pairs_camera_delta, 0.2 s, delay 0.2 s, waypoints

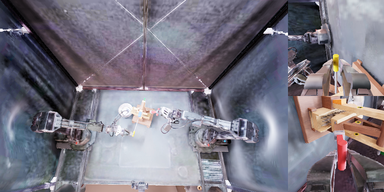R 101 117 992, -66 3 75, -67 -48 -57, 13. L -86 268 969, 92 23 32, -38 28 88, 10. Camera 1142, 1 -42 -91

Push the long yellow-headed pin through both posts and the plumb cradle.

R: position x=+1 y=+0 z=+0 rotation rx=+0.0 ry=-0.1 rz=-0.3 grip=-12 | L: position x=+10 y=-14 z=+2 rotation rx=+0.1 ry=+0.8 rz=-0.4 grip=-10
